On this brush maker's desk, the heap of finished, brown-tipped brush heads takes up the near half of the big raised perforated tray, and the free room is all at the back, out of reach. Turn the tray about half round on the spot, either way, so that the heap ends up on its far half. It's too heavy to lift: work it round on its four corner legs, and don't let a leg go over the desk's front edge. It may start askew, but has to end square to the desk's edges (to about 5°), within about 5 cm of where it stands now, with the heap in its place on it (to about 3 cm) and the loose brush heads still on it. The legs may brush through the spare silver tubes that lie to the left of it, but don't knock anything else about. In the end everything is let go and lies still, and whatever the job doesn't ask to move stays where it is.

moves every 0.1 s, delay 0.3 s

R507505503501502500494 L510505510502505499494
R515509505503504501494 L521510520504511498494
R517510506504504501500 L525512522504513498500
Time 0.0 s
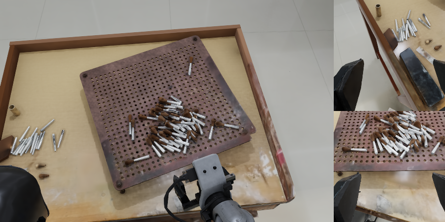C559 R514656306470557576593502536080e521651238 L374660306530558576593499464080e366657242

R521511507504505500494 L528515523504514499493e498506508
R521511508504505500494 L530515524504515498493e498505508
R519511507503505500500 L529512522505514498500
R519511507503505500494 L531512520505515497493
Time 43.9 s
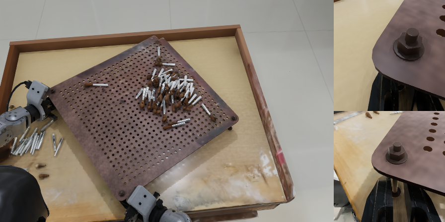C559 R471692302420533550553501584013e517660235 L419694379550543575583500444010e382654304

R533499512502510498500 L499507476497510500492
R533499512503510498500 L500507476497510500492
R533499513502510498500 L500507476497511500492
R533499513502510498500 L501507476498511500493
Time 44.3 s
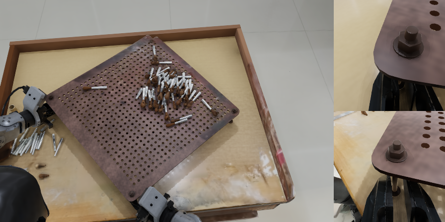C559 R478692302421533551555501584013e517659235 L419694373558544569577500436009e378653301

R533498513502510498500 L502507476498511500493
R534498513503510498500 L503506474498512500493
R535498514503510498500 L503506474497512500493
R535498514503510498500 L504506473497511500492
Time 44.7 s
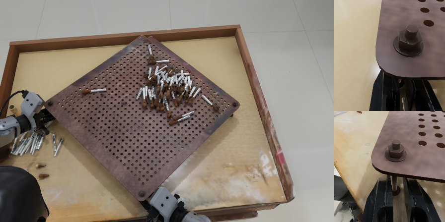C559 R483692302422533553556502583013e517658234 L420694368564543564571500429009e376653299

R535497514503510498500 L504506473497511500492
R535497515503511498500 L504507473497511500492
R534497515503511497500 L504507473497510500491
R534497516503511497500 L505507473497510500491
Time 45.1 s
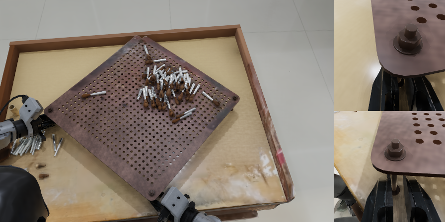C559 R489692302423532554558502581013e517658235 L421694362570544556563500422010e374652297

R535496516503511497500 L505507472497510500491
R535496516503511498500 L505507471497510499491
R536496517503512498500 L505507470496510499491
R535496517503512498500 L505507470496510500490
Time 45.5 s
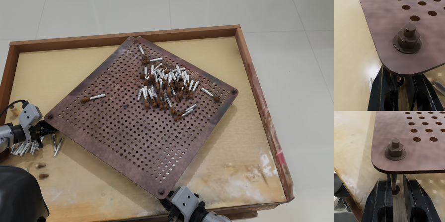C559 R496692303424533556560501580013e518659236 L423694355575544550555500417011e372651294

R535496517503512497500 L505508471496510500490
R535496517503512497500 L506508470496510500490
R534495517503512497500 L505507471496510500490
R535495518503513498500 L505508470496510500490
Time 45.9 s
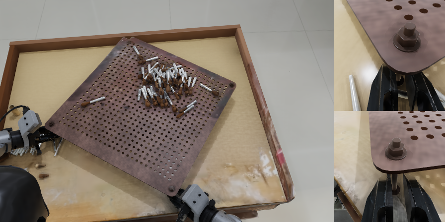C559 R502692305426532559563501578013e518660238 L424694349579543543548500412011e370650292

R535494518503513498500 L506508470496509500490
R535494519503513498500 L506508470496509500490
R535494518503513497500 L506508470496509501490
R534494519503512498500 L506509470496508501490
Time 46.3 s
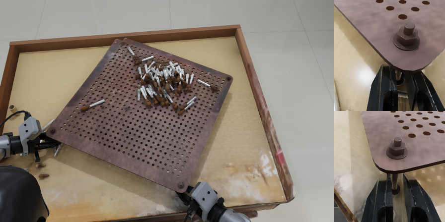C559 R508692307429532562566501575013e519661240 L426693343583543537541500409011e369649290

R534494519503512498500 L506509470495508501490
R534494519503513498500 L506509470495508500490
R533494518503513498500 L506509471495508501490
R533494519503513498500 L506509471496507501490
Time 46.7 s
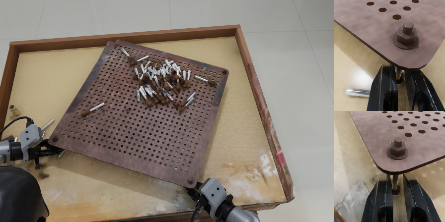C559 R513692310431533565569501572013e520662243 L429693337585543532535500406011e368648289

R534494519503513498500 L506510471495507501490
R534494519503513497500 L507510471495507501490
R534494519503513497500 L507510471495507501491
R532494517502513497500 L508509472495507501491
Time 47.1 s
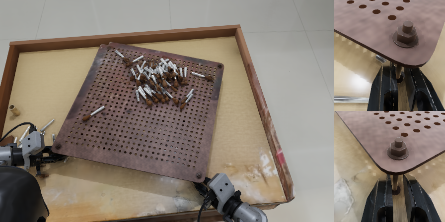C559 R519692314434532568572501569013e521663247 L432693331587542526529499404011e368648288

R530495516502512498500 L509509473495507501491
R528495514501511498500 L510507475495507500491
R527496512501511498500 L512506475496507500491
R525497510501510497500 L515504476496507499491
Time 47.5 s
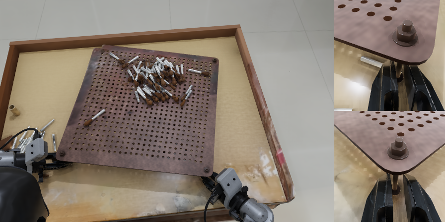C559 R524692317438532571576500566013e522664252 L435693326588542521524499403010e367648287

R524498509500508498500 L517502477496508498491
R523499508500507498500 L519500478497508497491
R521499507499506498500 L521498479497508497492
R523499507500507498500 L522498478497508497492
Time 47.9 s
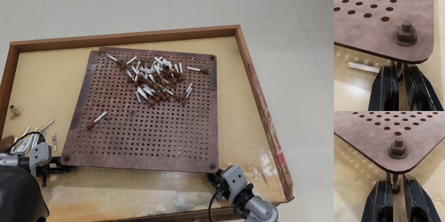C559 R529692320441532574578500562013e522665255 L439693323589542519521499402010e368648288

R525499509500508498500 L522499479497508497492
R526499510500512499500 L522499479498508497492
R527500509499515499500 L521499479498507498492
R527499509499516499500 L520499480497507498492
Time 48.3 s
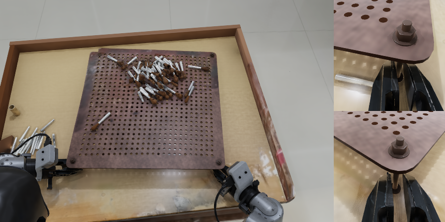C559 R533692322443533575580500560012e522665259 L443693321589542517519499402009e369649290

R528497510500517499500 L520500480497507498492
R528496511501517499500 L519500481497506498493
R528496511501517499500 L517500482497505498493
R523495508501513499500 L513500483497505499493
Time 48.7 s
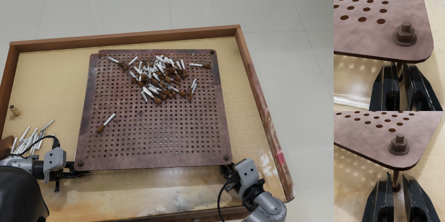C559 R539693325453534582587501550012e522665262 L449693319590541514515499401009e371650293

R523495507501513498500 L511501484497505499493
R522494506501513498500 L511501483497505499493
R523494507501513498500 L511501484497505499493
R522494506502512498500 L510501484497505499493
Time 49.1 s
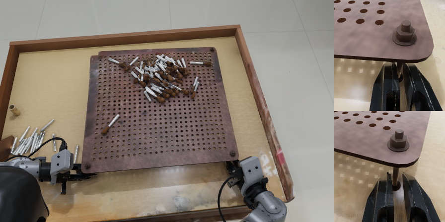C559 R543694327461534586591501541012e523665263 L453693317590541513514499401008e373651295

R522493506502511499500 L509501485497505499493
R521493506502511498500 L508501485497504499493
R522493506502512498500 L508501485497504499493
R521493505502512498500 L508501485497505499493
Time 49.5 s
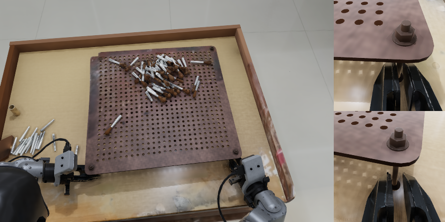C559 R545694329467535588594501535012e523665263 L455693316590541512513499401008e374652297

R520494503501510498500 L506502485497505499493
R519494502501509498500 L504502485497505499493
R518494502501508498500 L503502486497505499493
R517493502502508498500 L503502485496505499493
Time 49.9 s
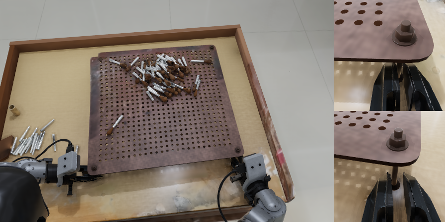C559 R547694330470535589595501532012e523665263 L456693316590541513514500401008e375652298

R517493502502508498500 L503502485496505499493
R517493502502508498500 L503501485496505499493
R517494501502508498500 L503501486497505499493
R517493501502508498500 L503502486497505499493
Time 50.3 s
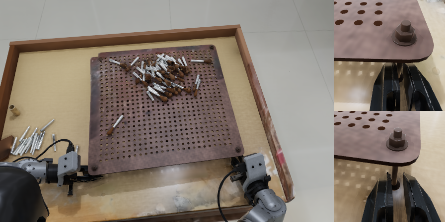C559 R547694330470535589595501531012e523665263 L457693316590541513514500401008e375652298

R508497501501504499523 L502501493498502500529
R500501501500500500523 L501501501500499501529
R502499488500498501514 L485499501500498501521
R508496475 L468498506502496501500
R514494477 L471497503501497500500
R517484478503503499524 L474494497501499500525
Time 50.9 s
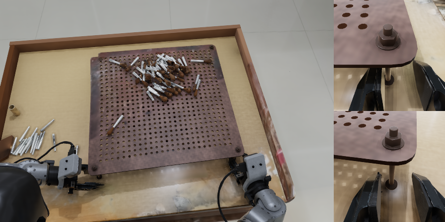C559 R547694330471535589595501531034e523665263 L457693314591541508510498401034e374652297

R517481477503503499524 L472492496501499500525
R519481473502504499514 L468491498501498501514
R515483483503504500500 L479494498
R513470487503503500521 L483482498500499500520
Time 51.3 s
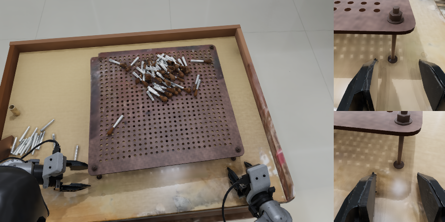C559 R548694321468536588594502533051e523664259 L447690314591541511513498401052e369649290

R513458487503503499520 L483469500500498500520
R510464492503502499512 L486474502500497500511
R506477501505502500500 L494490501
R506488503504503500500 L498501502
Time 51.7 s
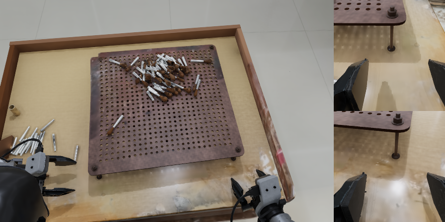C559 R552687312469538587595502532077e524660254 L439683313591540511512500401079e366644282

R507492501502503500500 L497502504499496501500
R507493501502503500500 L497502505499496501500
R509494500502504499500 L497502505500496501500
R507495500501503499500 L497502505500497501500
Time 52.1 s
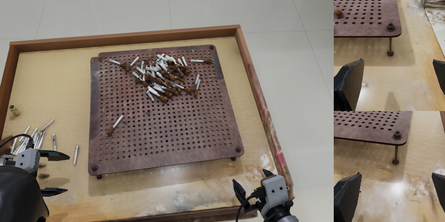C559 R551683312468535588594502534079e524657251 L438679312591540509511499401079e365641278

R504497500 L497502504
R502499500 L498501502
hold
hold
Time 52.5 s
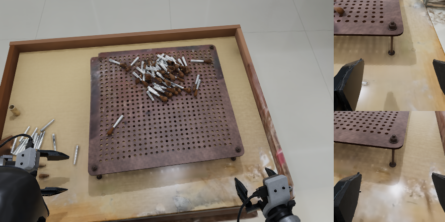C559 R553681312470534589595501532079e524657252 L438680313591541511513499401079e365641278

hold
hold
hold
hold
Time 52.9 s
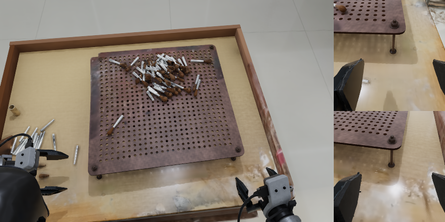C559 R553681312470534589595501531079e524657252 L437680313590541512514499401079e365641278

hold
hold
hold
hold
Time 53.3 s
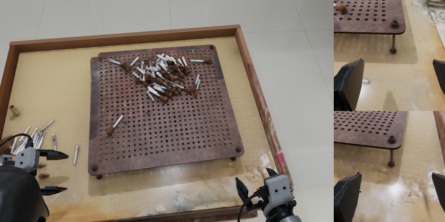C559 R553681312470534589595501531079e524657252 L437680313590541512514499401079e365641278

hold
hold
hold
hold
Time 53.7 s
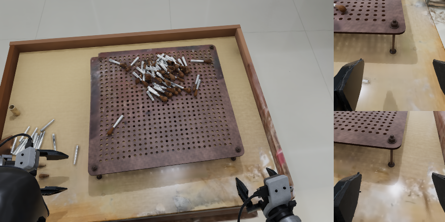C559 R553681312470534589595501531079e524657252 L437680313590541512514499401079e365641278

done
